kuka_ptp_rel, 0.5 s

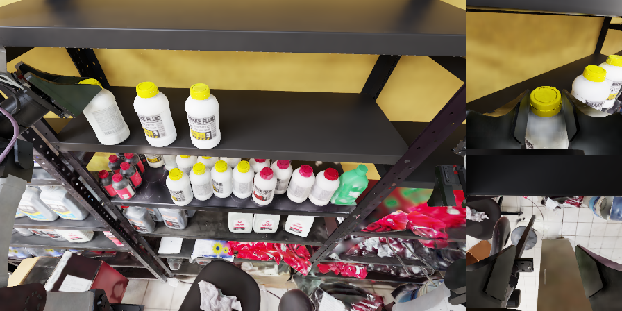R joints -36 98 124 -93 -16 -33, 275 -563 195, 46 1 -89, 1 -100 -1, 87. L joints 16 81 99 14 53 -29, 374 355 463, 71 -62 32, -67 -74 4, 46. Camera -49 9 703, 68 3 -74, 5 -100 0

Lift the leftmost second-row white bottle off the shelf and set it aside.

L: PTP_REL {A1 0.12, A2 0.08, A3 0.67, A4 -1.38, A5 0.22, A6 0.47}
L: GRIP(1.0)
